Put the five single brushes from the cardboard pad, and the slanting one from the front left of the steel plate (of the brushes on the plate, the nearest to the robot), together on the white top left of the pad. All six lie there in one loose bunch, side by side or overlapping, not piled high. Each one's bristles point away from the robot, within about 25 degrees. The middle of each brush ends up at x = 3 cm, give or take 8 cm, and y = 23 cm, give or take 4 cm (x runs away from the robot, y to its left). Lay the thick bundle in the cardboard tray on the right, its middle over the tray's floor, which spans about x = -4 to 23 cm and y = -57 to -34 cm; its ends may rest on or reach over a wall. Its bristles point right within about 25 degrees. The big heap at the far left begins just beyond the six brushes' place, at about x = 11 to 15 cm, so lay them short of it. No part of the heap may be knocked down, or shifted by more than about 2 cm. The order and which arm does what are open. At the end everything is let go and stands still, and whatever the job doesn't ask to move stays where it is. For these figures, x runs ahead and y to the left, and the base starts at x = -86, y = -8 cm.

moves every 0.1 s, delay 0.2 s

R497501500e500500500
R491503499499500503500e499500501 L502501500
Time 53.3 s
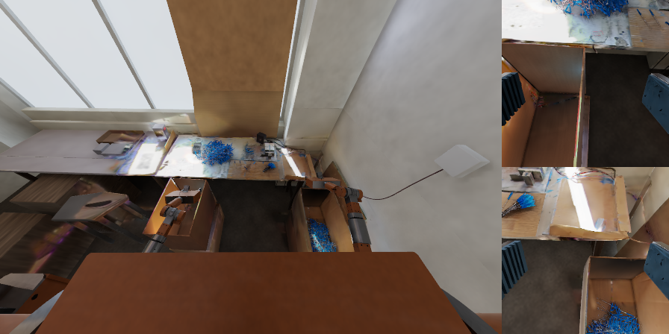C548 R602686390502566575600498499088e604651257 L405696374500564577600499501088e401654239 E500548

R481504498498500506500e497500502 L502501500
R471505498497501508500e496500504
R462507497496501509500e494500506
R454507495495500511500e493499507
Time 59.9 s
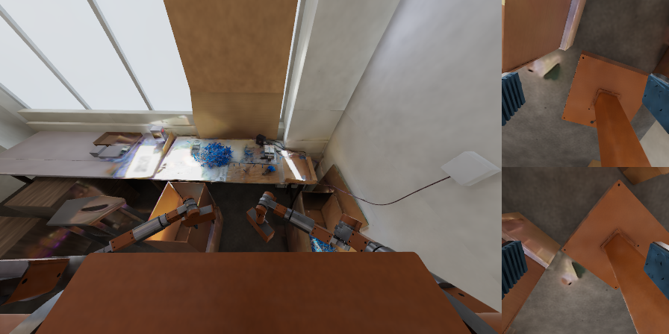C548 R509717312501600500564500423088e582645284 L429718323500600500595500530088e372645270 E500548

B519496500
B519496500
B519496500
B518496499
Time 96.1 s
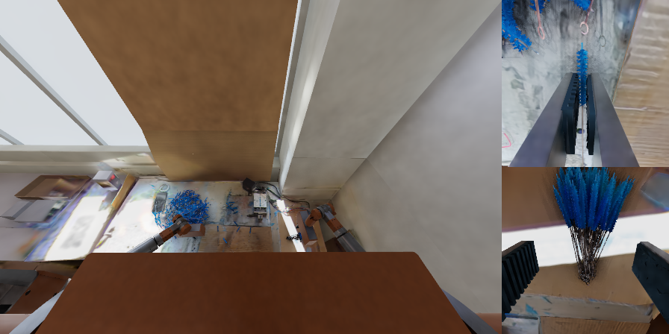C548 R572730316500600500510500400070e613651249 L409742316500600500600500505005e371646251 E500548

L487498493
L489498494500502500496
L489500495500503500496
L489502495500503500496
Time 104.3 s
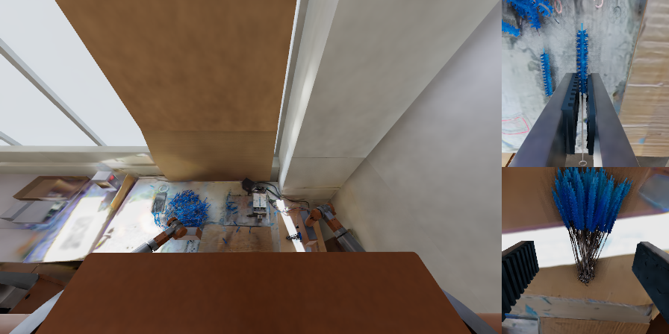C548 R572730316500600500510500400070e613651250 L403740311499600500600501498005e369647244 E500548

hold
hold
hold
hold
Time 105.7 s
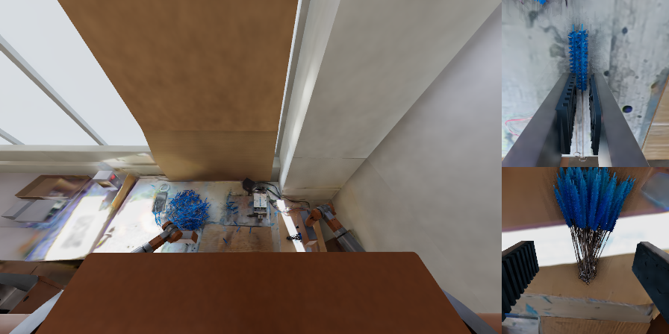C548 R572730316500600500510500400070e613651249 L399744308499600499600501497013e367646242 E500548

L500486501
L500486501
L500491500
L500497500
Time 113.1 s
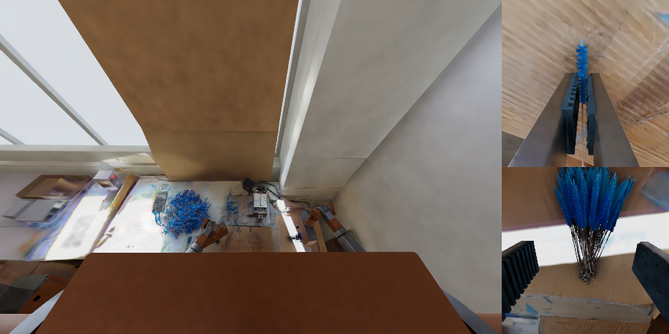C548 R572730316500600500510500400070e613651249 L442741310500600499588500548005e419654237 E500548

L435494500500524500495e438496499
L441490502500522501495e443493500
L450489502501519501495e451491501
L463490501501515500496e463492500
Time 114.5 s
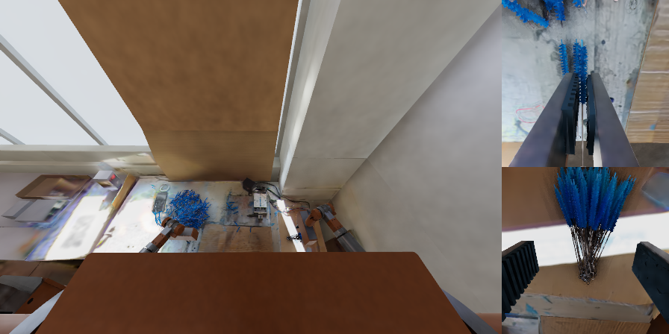C548 R572730316500600500510500400070e613651249 L402737311500600500600500496005e381651236 E500548

L500509500
L500507500
L500507500
L500507500
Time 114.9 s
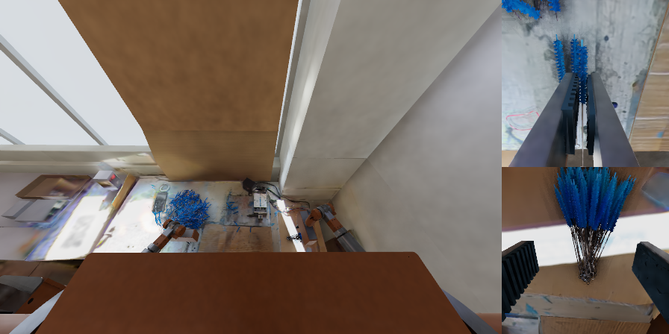C548 R572730316500600500510500400070e613651249 L402741310500600500600500496005e381651236 E500548

L500507499
L500505500
L500502500500500500514
L501500500500500500511
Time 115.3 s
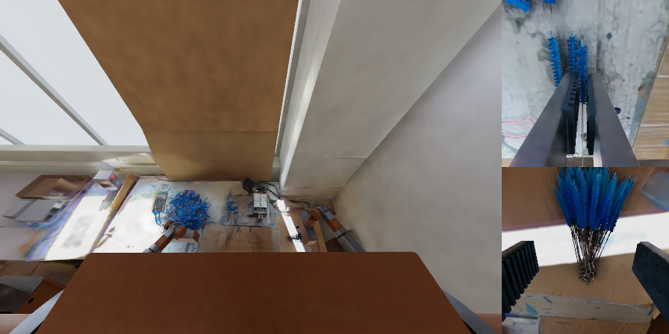C548 R572730316500600500510500400070e613651249 L402744309500600499600500496005e382651236 E500548

L500493500500500500512
L500488500500500500505
L500486501
L500486501
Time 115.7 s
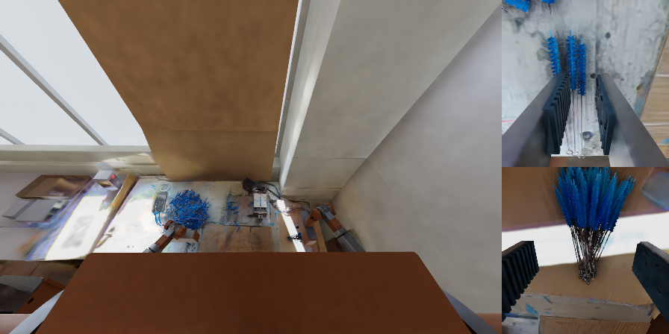C548 R572730316500600500510500400070e613651249 L402744309500600499600500496018e382651236 E500548

L500491500
L500497500
hold
hold
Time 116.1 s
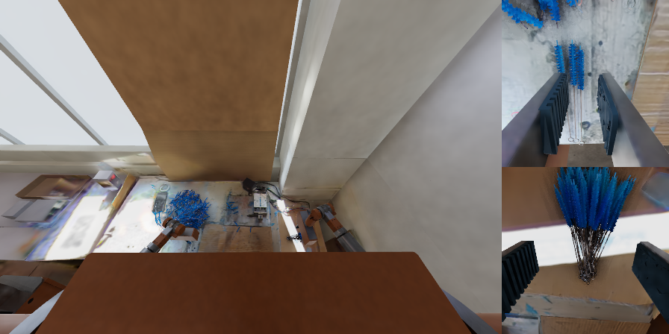C548 R572730316500600500510500400070e613651249 L403738311500600500600500496021e382651236 E500548

hold
L509503501499502500500e507502504
L534508504498505500500e524506512
L567511509497510499500e546509521
L595507515498516497500e564508530
L610497521499519497500e574503535
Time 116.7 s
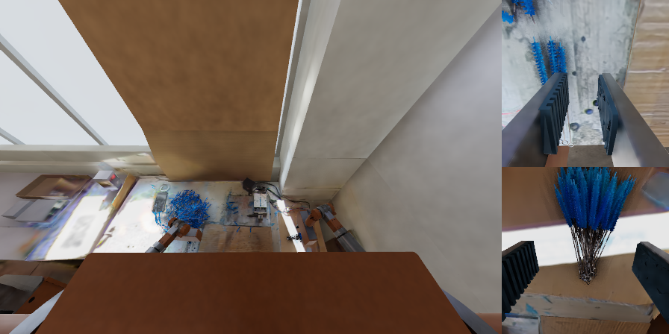C548 R572730316500600500510500400070e613651249 L411741311499600497600500491021e389652239 E500548

L614486525501521499500e576496538
L605476526503520500500e570489535
L584474522503517500500e556487527
L552480515503511500500e535490517
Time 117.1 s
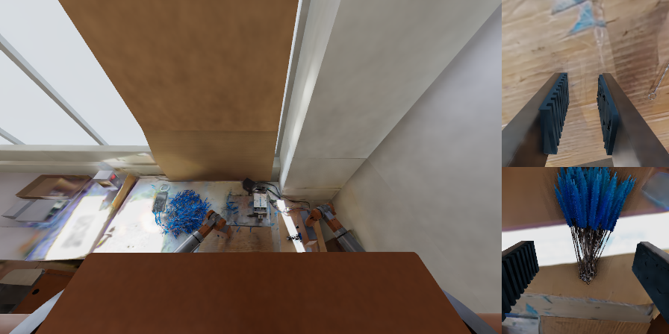C548 R572730316500600500510500400070e613651249 L455739319500600497593499463021e416653252 E500548

L521491506502504500500e513496506
L504498501
hold
hold
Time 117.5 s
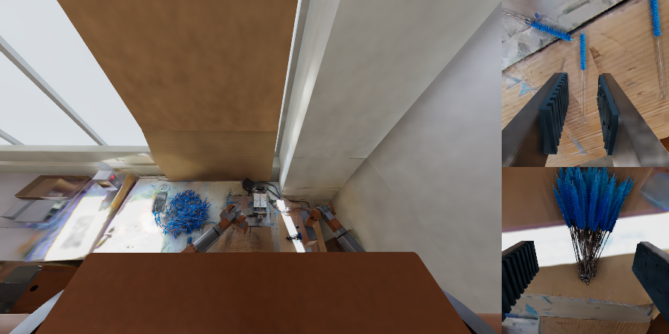C548 R572730316500600500510500400070e613651249 L474731325500600501587500451021e430649259 E500548

hold
L501506500
L502511500
L501507500
L501507500
L502509500
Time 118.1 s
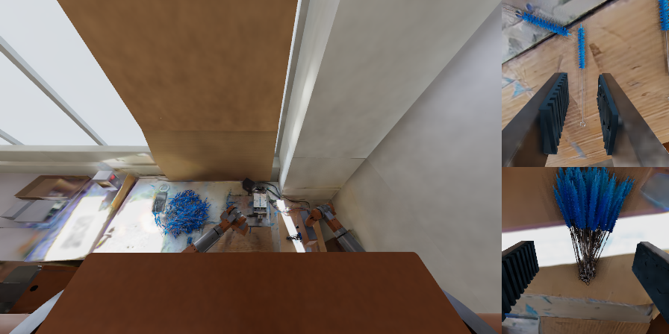C548 R572730316500600500510500400070e613651249 L474735324500600500587500450021e430649260 E500548

L502508500
L502507500
L502508500
L502507500
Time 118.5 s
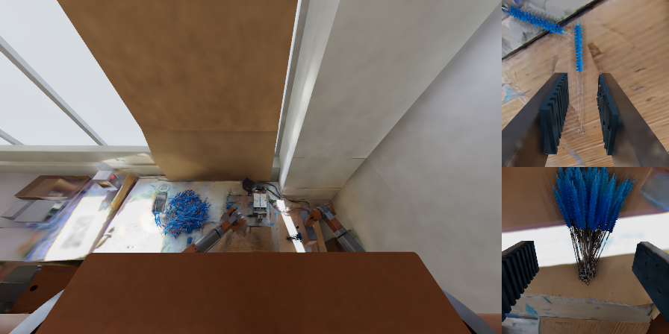C548 R572730316500600500510500400070e613651249 L474738323499600500587500450021e430649260 E500548

L501505500
L501505501
L500505501
L500505500
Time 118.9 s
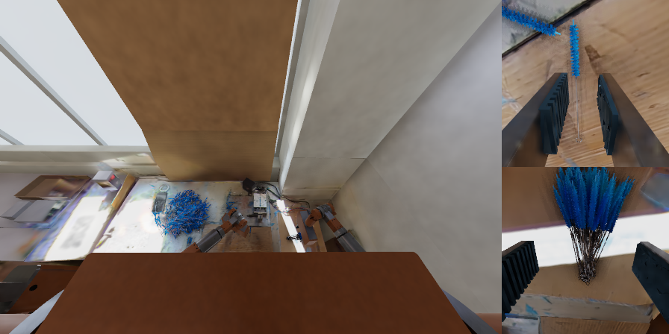C548 R572730316500600500510500400070e613651249 L475741323499600500587500450021e431649261 E500548

L501504500
L501504500
L501503500
L500503500
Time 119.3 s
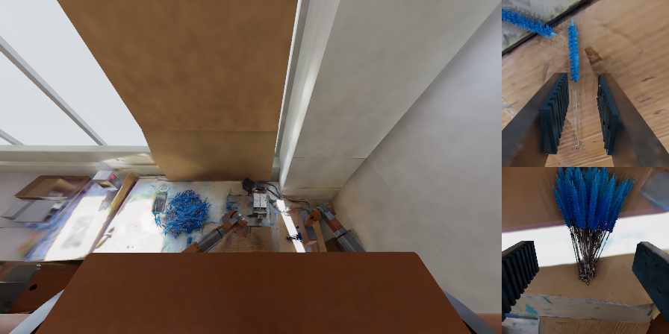C548 R572730316500600500510500400070e613651249 L475743323499600500587501450021e431649262 E500548

L500503500
L500503500
L500504500
L500504500
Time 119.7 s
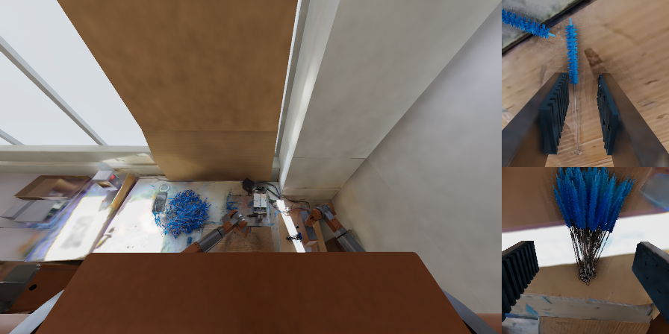C548 R572730316500600500510500400070e613651249 L475744323499600500587501450021e431648262 E500548

L500503500
L500503500
L500504500
L500504501
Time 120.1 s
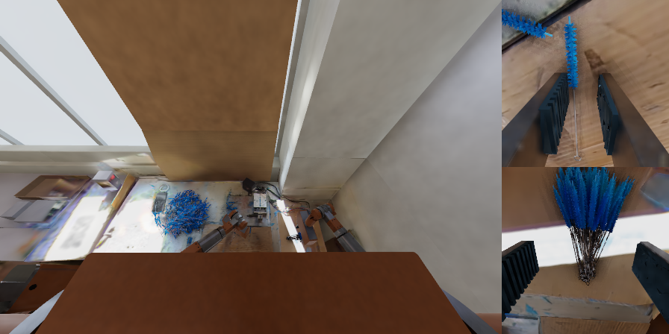C548 R572730316500600500510500400070e613651250 L475746323499600500587501450021e432648262 E500548

L501503500
hold
hold
hold
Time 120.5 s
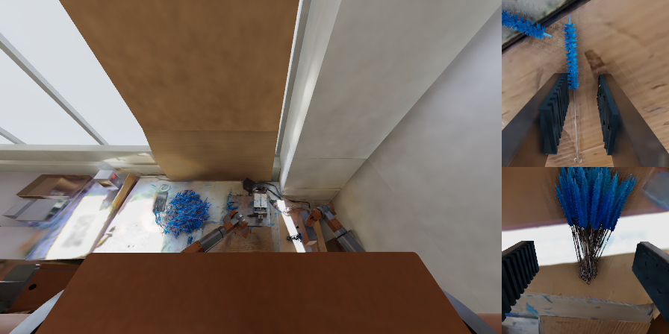C548 R572730316500600500510500400070e613651249 L475746323499600500586501450021e432648263 E500548

hold
hold
hold
hold
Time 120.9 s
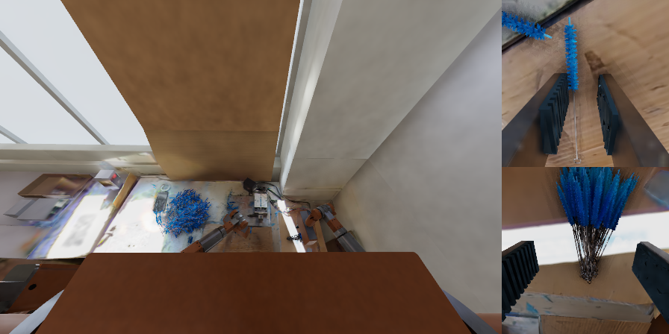C548 R572730316500600500510500400070e613651250 L476746324499600500587500450021e432648263 E500548

B501500494
B501500493
B501500494
hold
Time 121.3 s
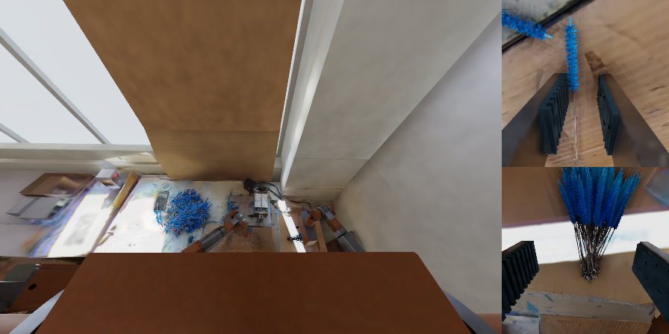C548 R572730316500600500509500400070e613651249 L476746324500600500586500450021e432648263 E500548

hold
hold
hold
B501500495
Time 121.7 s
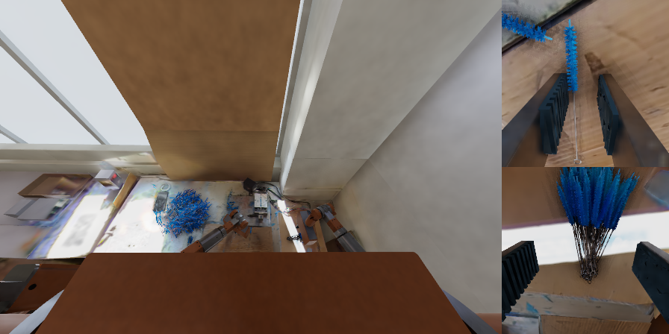C548 R572730316500600500510500400070e613651249 L476746324500600500587500450021e432648263 E500548

hold
hold
hold
B501500495
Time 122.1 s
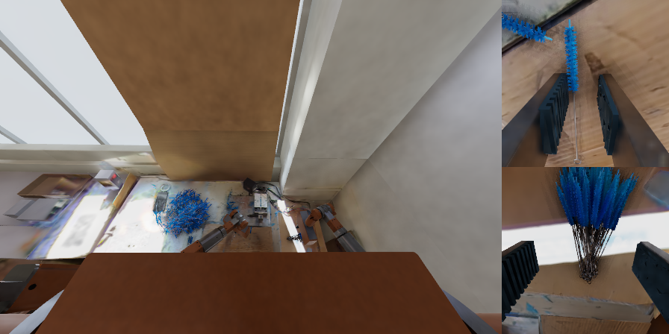C548 R572730316500600500510500400070e613651249 L476746324499600500587500450021e432648263 E500548

B501500493
B501500494
hold
L499504503
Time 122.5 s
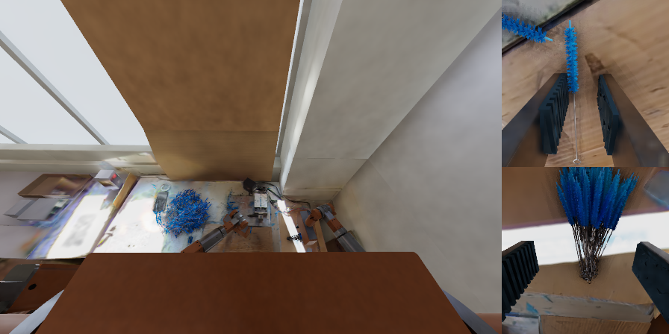C548 R572730316500600500509500400070e613651249 L476746324499600500587501450021e432648264 E500548

L498504503
hold
hold
hold
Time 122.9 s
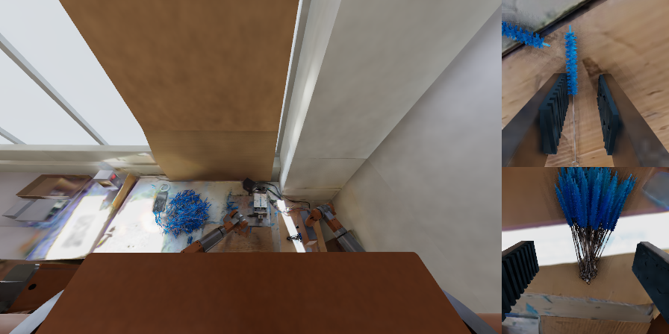C548 R572730316500600500510500400070e613651249 L476746324500600500587500450021e432648264 E500548

hold
L500501500500499500479
L500500500500499500479
L497499500500500500488
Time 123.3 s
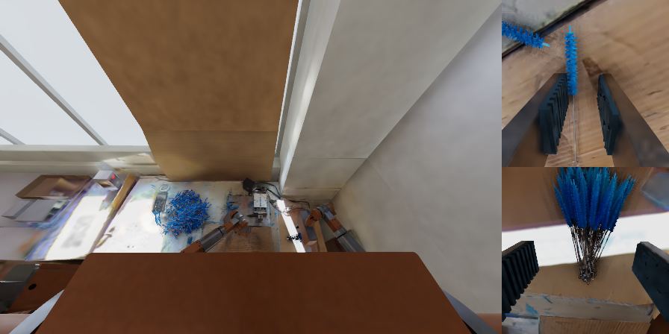C548 R572730316500600500510500400070e613651249 L476746324500600500587500450021e432648264 E500548

L499499500500500500495
L500500501500500500495
L500500500500500500495
L500494500
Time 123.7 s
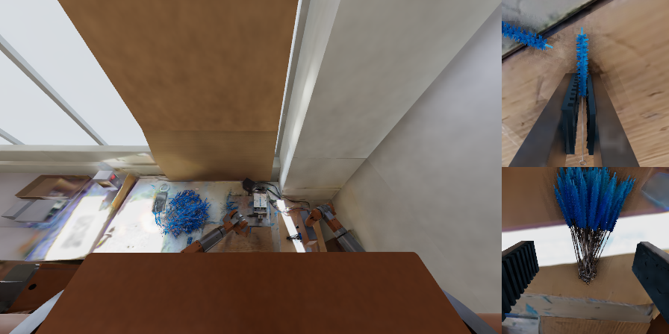C548 R572730316500600500510500400070e613651249 L476746325500600501587500451005e432648263 E500548

L500489500
L500488500
L500488500
L500488500
L500488500
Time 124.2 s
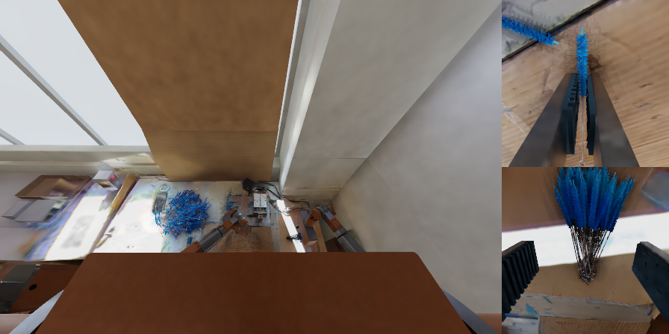C548 R572730316500600500510500400070e613651249 L476743324500600500588500452005e432648262 E500548

L500493500
hold
hold
hold
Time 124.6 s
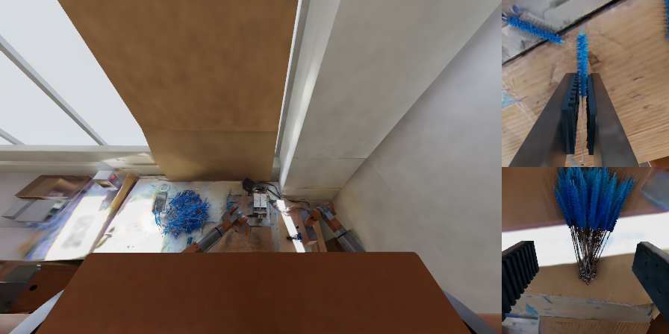C548 R572730316500600500510500400070e613651249 L475738325500600500588500452005e431649261 E500548

L497500500499499499495e499500499
L487501500499496498495e497502493
L473503499499492497495e494505485
L457505496498489496495e491506478
L441506494498487497495e490507474
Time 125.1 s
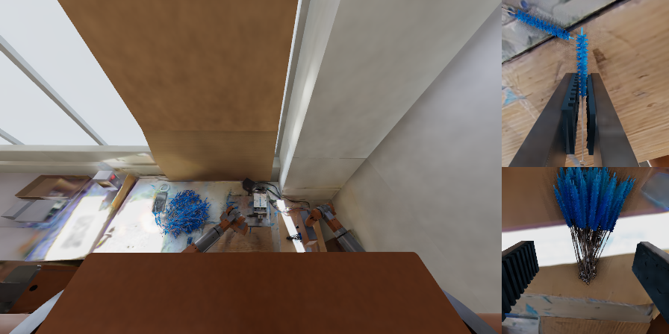C548 R572730316500600500510500400070e613651249 L472738325502600500589498455005e431649259 E500548

L428507491498485498495e490506471
L417506485499484499495e489505469
L411503479500484502495e489504467
L412501473501485504495e491503469
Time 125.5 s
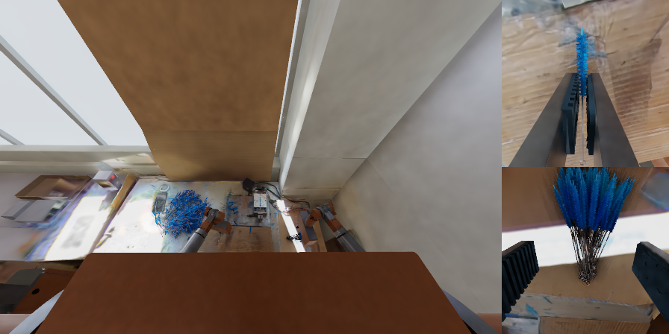C548 R572730316500600500510500400070e613651249 L450740323507600498595493470005e427652250 E500548

L421499472501488504495e493501473
L438498474500491504495e494500480
L463497484500494503495e496500489
L485499493e499500496
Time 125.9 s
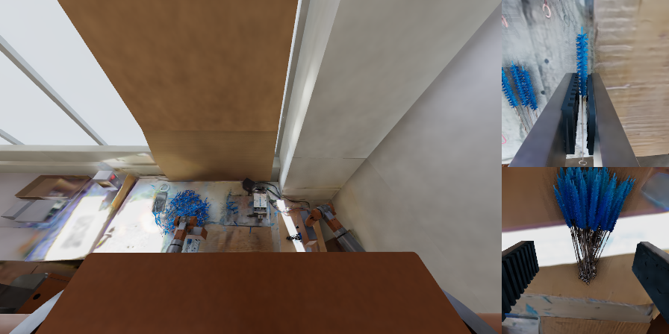C548 R572730316500600500510500400070e613651249 L411741312502600500600498493005e423653236 E500548

L497500499
hold
hold
hold
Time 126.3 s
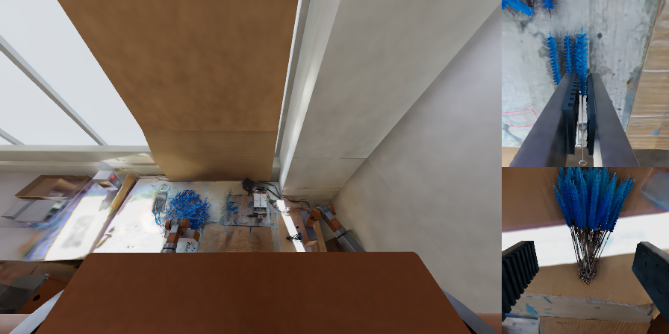C548 R572730316500600500510500400070e613651249 L403740309499600500600501496005e422653234 E500548

L500504500
L500507500
L500505499
L500505500
L500507500
L500506500
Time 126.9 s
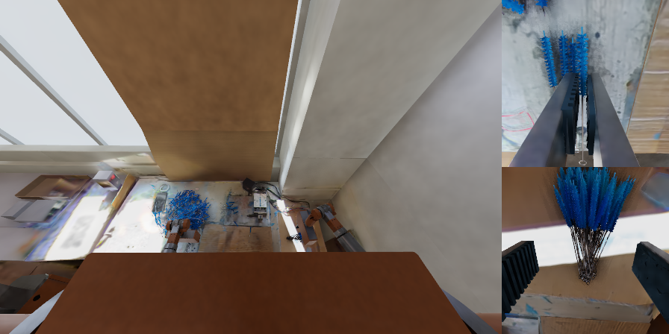C548 R572730316500600500510500400070e613651249 L404742309500600500600500496005e422653234 E500548

L499502500500500500514
L499500500500500500511
L500494500500500500512
L500488500500500500505
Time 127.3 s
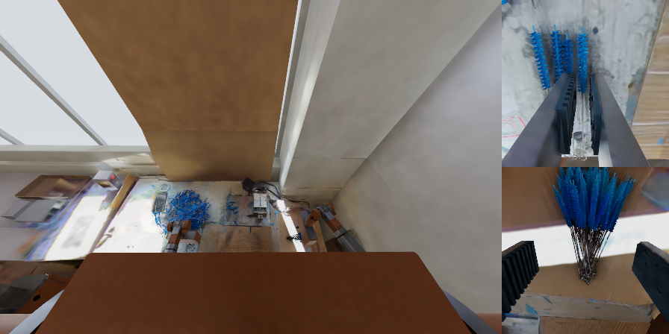C548 R572730316500600500510500400070e613651249 L404744308500600500600500496013e422653234 E500548

L500486500
L500486500
L500491501
L500498500
